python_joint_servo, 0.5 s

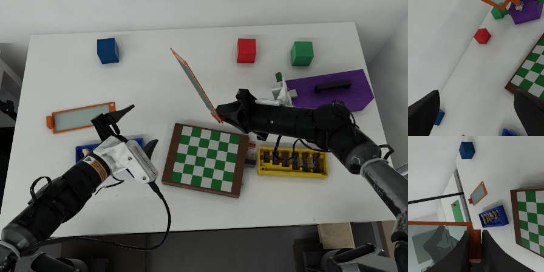R joints 17 84 -48 84 42 -14, 307 -48 208, 36 80 -47, -28 -39 -88, 11. L joints -25 64 -25 44 -15 0, 285 127 195, 76 -52 -39, -63 -47 -62, 82. Camera 0 -1 853, 37 -1 -93, -3 -100 0
right.servo_j([0.290, 1.458, -0.835, 1.471, 0.734, -0.243])
right.gripper.move(0.011)
left.servo_j([-0.442, 1.122, -0.431, 0.761, -0.267, 0.008])
left.gripper.move(0.082)

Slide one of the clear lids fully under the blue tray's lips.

right.servo_j([0.260, 1.464, -0.823, 1.548, 0.907, -0.203])
right.gripper.move(0.000)
left.servo_j([-0.458, 1.123, -0.448, 0.631, -0.522, -0.314])
left.gripper.move(0.083)
